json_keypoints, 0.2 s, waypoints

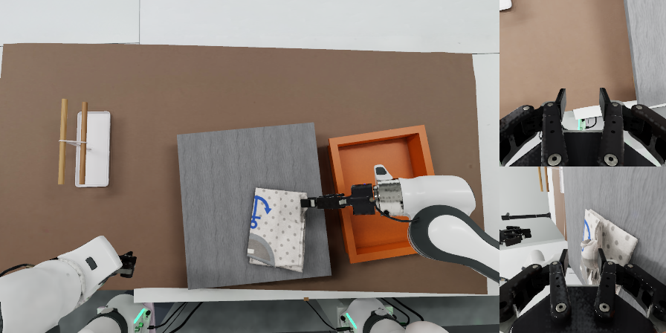R 401 -159 166, -8 91 -41, 3 -41 -91, 44. L 279 292 239, 0 0 -100, -16 -99 0, 44. Camera 433 -1 884, 9 -1 -100, 1 -100 1
{"right": {"points": [410.5, -268.3, 215.3, 399.6, -146.2, 195.4, 401.9, -172.3, 137.0]}, "left": {"points": [279.2, 292.2, 359.3, 274.0, 260.8, 239.3, 284.1, 323.7, 239.3]}}

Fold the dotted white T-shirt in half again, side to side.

{"right": {"points": [412.1, -268.0, 216.1, 401.4, -145.9, 196.3, 403.2, -171.8, 138.1]}, "left": {"points": [279.2, 291.5, 359.5, 274.1, 260.7, 239.3, 284.0, 323.5, 239.6]}}
